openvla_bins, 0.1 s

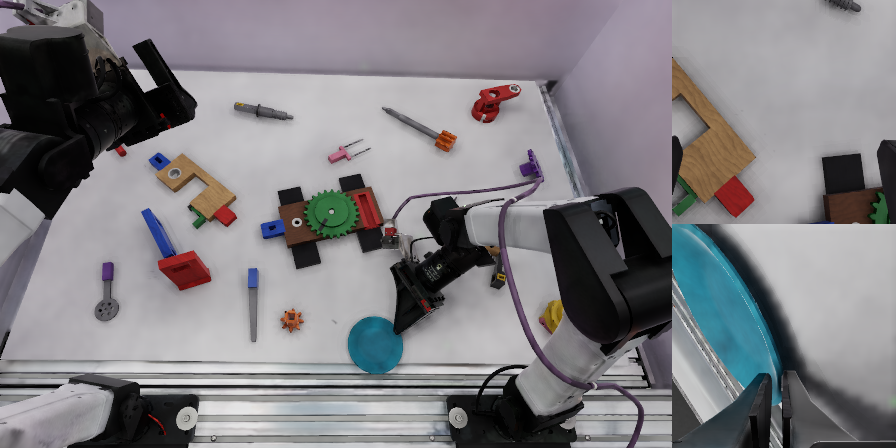R 113 181 685, -70 62 36, 52 10 85, 6. L -253 -167 552, 2 -58 81, 94 -27 -21, 87. Camera 704, 3 -46 -89

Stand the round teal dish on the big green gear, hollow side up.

128 128 128 128 128 128 0 128 128 128 128 128 128 254
